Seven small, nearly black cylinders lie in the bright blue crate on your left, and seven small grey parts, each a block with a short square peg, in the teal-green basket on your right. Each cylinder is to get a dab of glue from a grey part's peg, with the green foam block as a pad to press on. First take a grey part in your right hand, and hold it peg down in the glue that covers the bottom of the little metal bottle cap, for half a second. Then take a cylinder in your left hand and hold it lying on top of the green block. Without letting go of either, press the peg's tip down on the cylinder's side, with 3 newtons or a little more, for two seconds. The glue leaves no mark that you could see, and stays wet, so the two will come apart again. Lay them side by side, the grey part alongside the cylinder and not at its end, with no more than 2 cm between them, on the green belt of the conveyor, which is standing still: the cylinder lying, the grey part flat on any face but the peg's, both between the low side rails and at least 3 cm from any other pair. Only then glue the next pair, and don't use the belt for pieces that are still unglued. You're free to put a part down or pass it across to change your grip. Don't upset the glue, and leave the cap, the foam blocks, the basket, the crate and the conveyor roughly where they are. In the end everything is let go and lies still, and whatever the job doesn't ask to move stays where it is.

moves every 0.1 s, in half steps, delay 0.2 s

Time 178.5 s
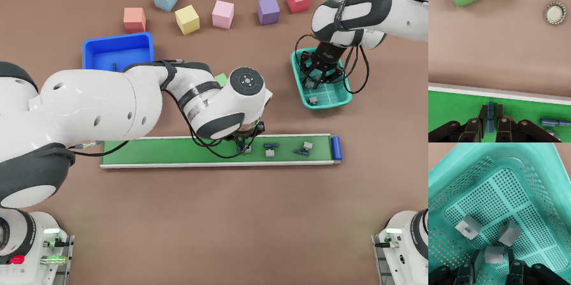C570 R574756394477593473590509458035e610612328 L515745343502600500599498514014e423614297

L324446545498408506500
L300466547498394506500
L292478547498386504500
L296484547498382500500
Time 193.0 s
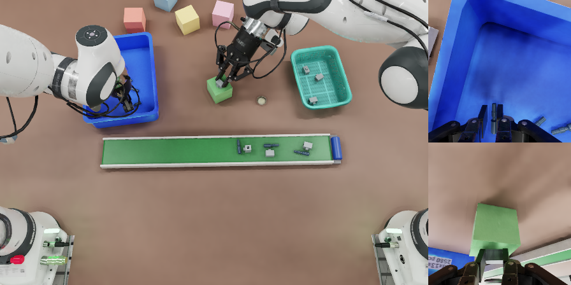C570 R501742388449570450569500428023e595634337 L428754375499600500457500590014e399600303

R532454490528490470490 L504522506
R552460482542486454490 L504522506
R570474476558482442490 L504522506
R578482470568482438490 L504522506
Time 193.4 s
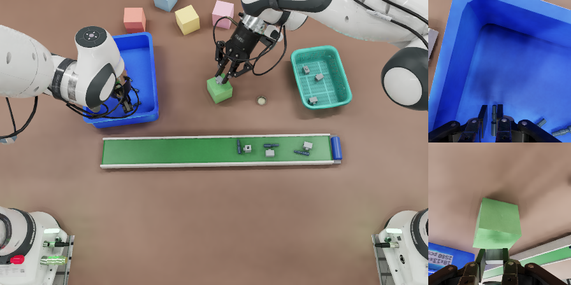C570 R502738389454576454572501430023e594630334 L427754374499600500457500590014e399600304

R586488468572480438490 L504520508
R590490470574480440490 L502514508
R594490472576480444490 L504506510
R592490476576480448490 L504502508
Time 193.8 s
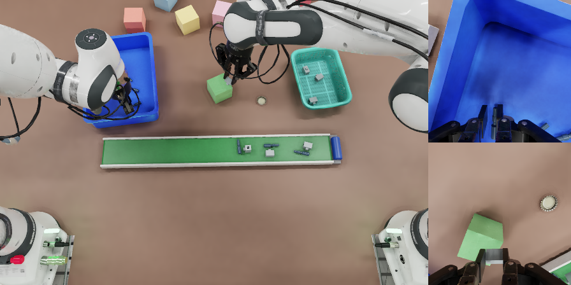C570 R511736386489598483580499440023e589617318 L427756374500600500454500589014e400601305

R588488476576480454490 L504498504
R582486476574480460490 L502498502
R576488474572480466490 L500496498
R572492474568478468490 L500496498
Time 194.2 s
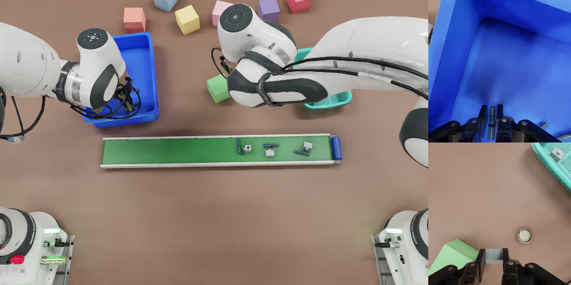C570 R521737385514597519585498448023e585610305 L428757376500600500455500589014e401602306

R562514476560480474490 L500498496
R552532478552482480490 L500498496
R536550486536488488490 L500498496
R522564496524490492490 L500498496
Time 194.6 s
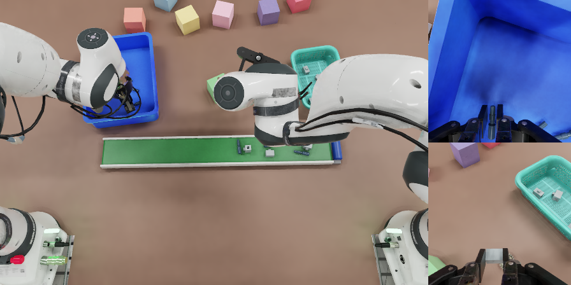C570 R532738381528578556590498457023e581608292 L428757376500600500455500589014e401602306

R510562506514494496490 L500498496
R502554510510494500490 L500498496
R498538512508496502490 L500498496
R492524512506496502490 L500498498
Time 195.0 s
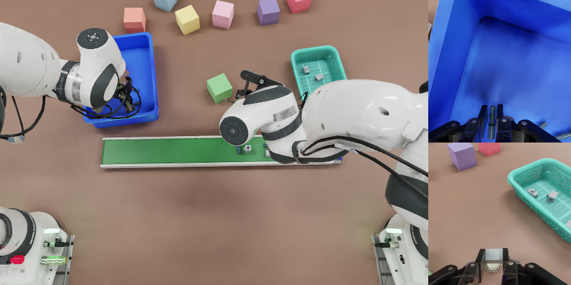C570 R535747379530573562591498459023e576611288 L428757376500600500455500589014e401602306

R490510512506496502490 L500496498
R488504510506496502490
R490500510506496502490
R490498508506496502490
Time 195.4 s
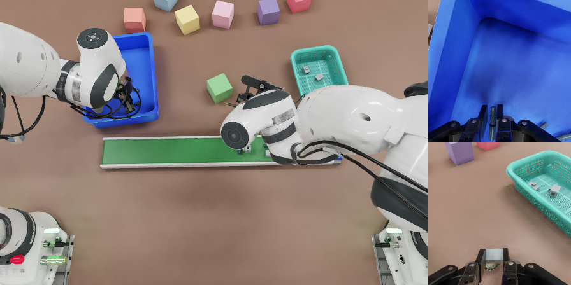C570 R536752379530572563591498459023e573614289 L428757375500600500455500589014e401602306

R490498508506496502490
R490498508506496502490
R492498508504496502490
R496500506
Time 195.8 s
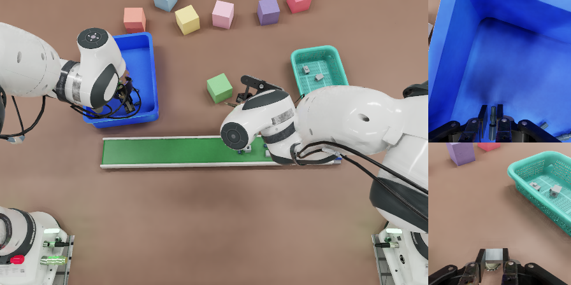C570 R536752379530572563591498459023e573615289 L428757375500600500455500589014e401602306

R498500504
hold
hold
hold
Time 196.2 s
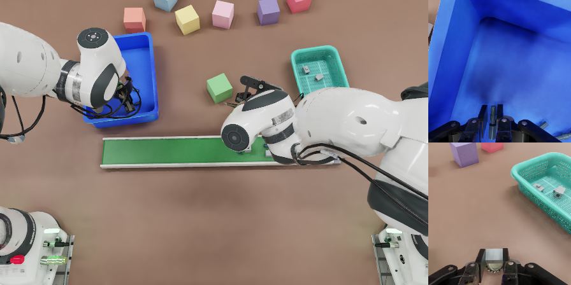C570 R535752380528571565592499461023e572615288 L428757375500600500455500589014e400602306

hold
hold
hold
R502500500
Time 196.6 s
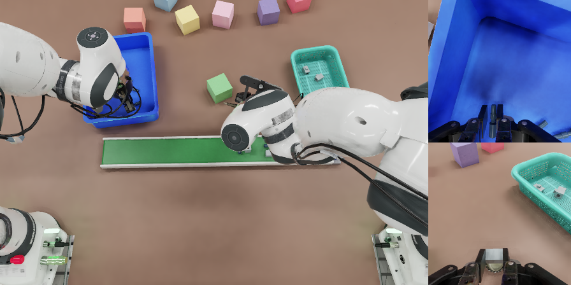C570 R535752380528571565592500461023e572615288 L428756376501600500455501589014e400602306

R502502498
R500504498
R500508498
R500510498
R502512498
R500514500
R500514500
R498512500
R498512502
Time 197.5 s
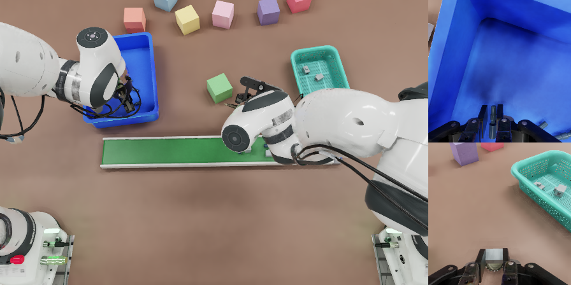C570 R535753380528571565592500461023e571616288 L428757375501600500455501589014e400602306

R498510502
R498510502
R498508500
R500508500
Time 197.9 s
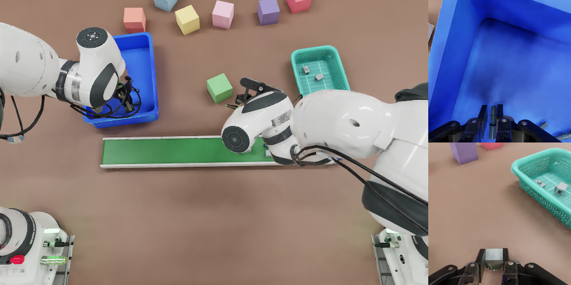C570 R535754380528571565592500461023e571617288 L428757375501600500455501589014e400602305

R500508500
R500508500
R500508500
R500508500
R500508500
R500508498
R500508498
R502508498
R502506498 L500502500500500502486
R502506498 L500502500500500502486
R502506498 L500502500500500500487
R502506498 L498502500500500500492
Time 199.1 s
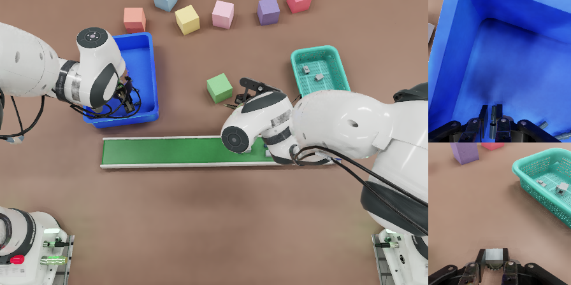C570 R535754380528571565592500461023e570617288 L428756375501600500455501589010e400602305

R502506498 L498502502500500500492
R502506498 L498502502500500500492
R502506498
R502506498
R502506498
R502506498
R502506498
R502504498
R502492498 L498500502
R502478498
R500466498 L500490502
R500452498 L502480500
R502444498 L502456500
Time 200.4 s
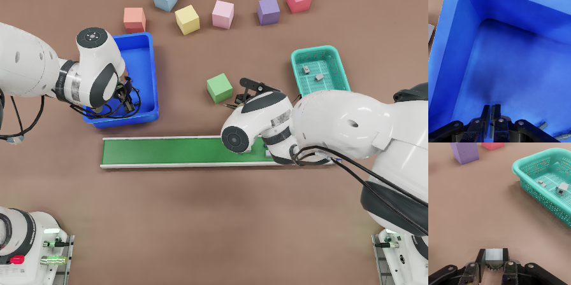C570 R534754380528571565592500461023e571617288 L427756375500600500455500589008e400601305

R504438498 L502434498
R506432494 L516400496500508500492
R506428492 L532376494498516500492
R492426484498492496490 L570376496498544500492
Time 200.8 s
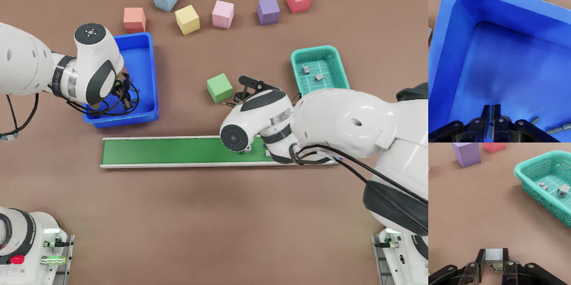C570 R533751381527570566592502460023e572616288 L427751378499600501458499591008e396599303

R480424476498486496490 L602386504496568500492
R460424468498478494490 L632422516496594502492
R448424462500472494490 L652458527498612506492
R440426460500470494490 L664488535500620508492
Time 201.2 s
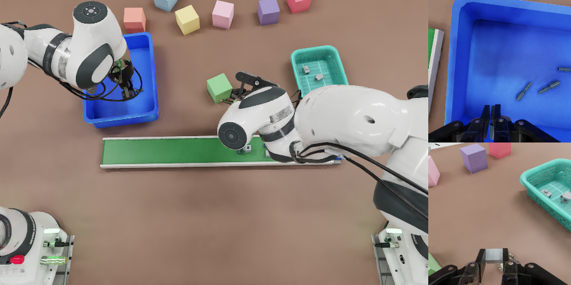C570 R528745381523570567594502465023e574613287 L438733378501600501486500599008e391595298

R434428460502468494490 L668510541502624510492
R432428462502468494490 L670526547502626512492
R428428464502466494490 L670530553502626512492
R430430466500468494490 L670530555502626510492
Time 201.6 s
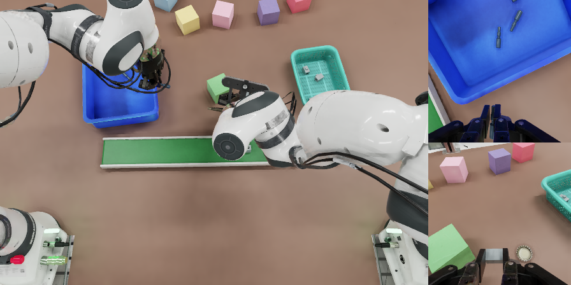C570 R517739376514568572598502479023e576610284 L461728381501600502547497588008e398599300

R430432468500468496490 L670526555500626510492
R440438472500472496490 L658530551500616508492
R450442476500476496490 L648536547500606508492
R468450482500482496490 L614552536500580506492
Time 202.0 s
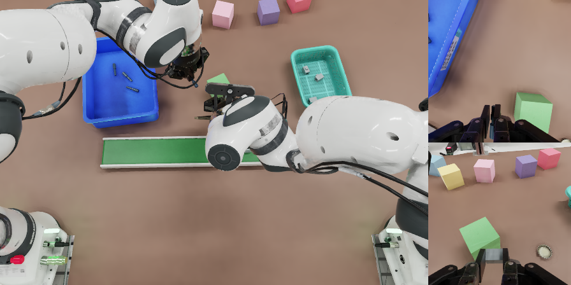C570 R507734372505567574600501493023e577609282 L482729386500600505588498548008e408607306

R480456486500486496490 L586564526500558504492
R492462490498490496490 L554568514498534504492
R498466492498492496490 L534566506498518504492
R502472498498494496490 L524556504498510502492
